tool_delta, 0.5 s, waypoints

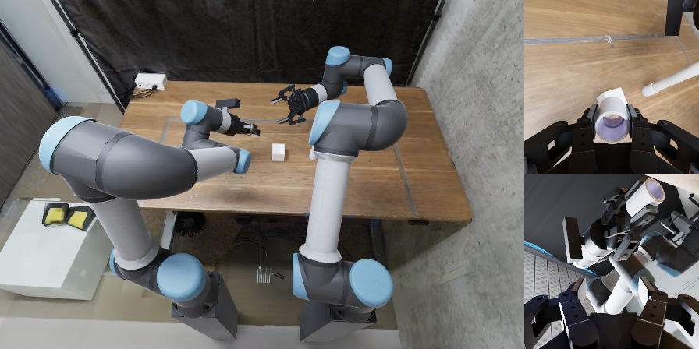R 56 741 749, -83 -9 -55, 34 70 -63, 60. L -37 835 736, 60 71 36, 79 -47 -39, 31. Camera 1016, 0 84 55, 100 0 0

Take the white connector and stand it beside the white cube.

R500500500500500500501 L477445534532462505469
